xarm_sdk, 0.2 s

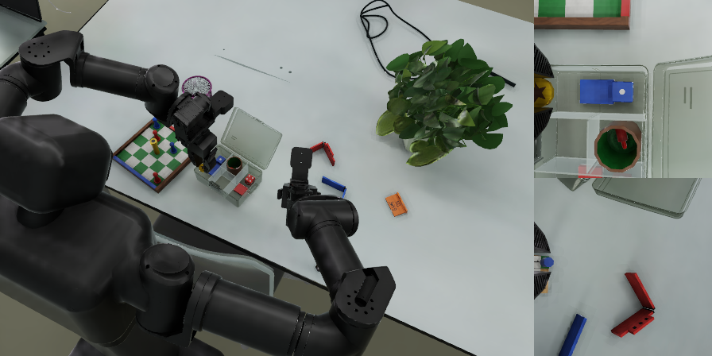R 456 -278 91, 59 25 -77, 38 -92 -1, 16. L 412 -16 81, 0 0 -100, -18 -98 0, 25. Camera -166 -492 1236, 46 23 -86, 44 -90 0
right.set_servo_cartesian([455.9, -277.6, 91.2, -179.5, -39.9, 22.0])
right.set_gripper_position(140)
left.set_servo_cartesian([412.5, -16.1, 81.0, -180.0, 0.0, -10.6])
left.set_gripper_position(228)

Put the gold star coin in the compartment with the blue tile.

right.set_servo_cartesian([460.7, -277.0, 82.5, -179.7, -40.0, 21.0])
right.set_gripper_position(180)
left.set_servo_cartesian([413.6, -15.9, 76.6, -179.9, -0.2, -10.6])
left.set_gripper_position(169)
